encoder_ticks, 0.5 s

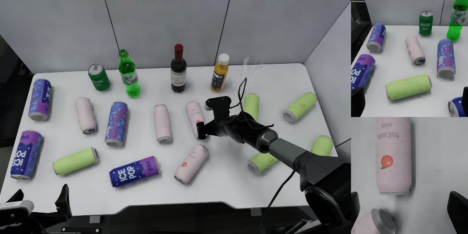R joints 32 98 -58 -10 27 26, 349 -120 116, 43 17 -89, 22 -97 -9, 89. L joints -3 0 -29 9 60 -7, 112 328 270, 88 10 -47, 10 -99 -4, 99. Camera -3 11 870, 46 -1 -89, -2 -100 0
2413,3168,1391,1931,2358,2344,89,2011,2048,1717,2149,2733,1963,99

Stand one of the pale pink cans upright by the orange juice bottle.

2437,3266,1288,1876,2393,2394,88,2011,2048,1717,2149,2733,1963,99
